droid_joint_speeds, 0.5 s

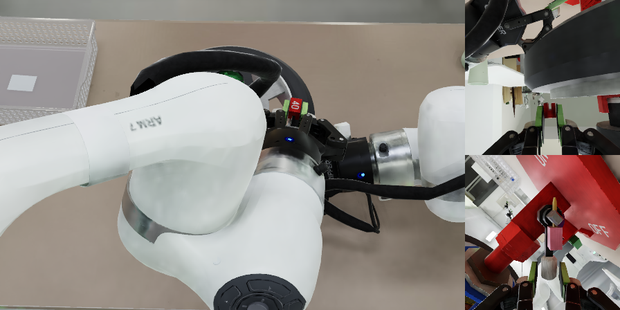R joints 111 -69 -92 -155 41 168 8, 350 -45 101, -6 97 -24, -67 -22 -71, 28. L joints -40 -11 -23 -130 72 137 80, 369 -77 270, 84 -15 -52, 19 98 2, 15. Camera -13 -8 861, 47 2 -88, 2 -100 -1

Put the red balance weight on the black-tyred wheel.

[0.00, 0.00, 0.00, 0.00, 0.00, 0.00, 0.00, 0.65, 0.02, -0.29, 0.21, -0.32, 0.16, 0.68, 0.22, 1.00]
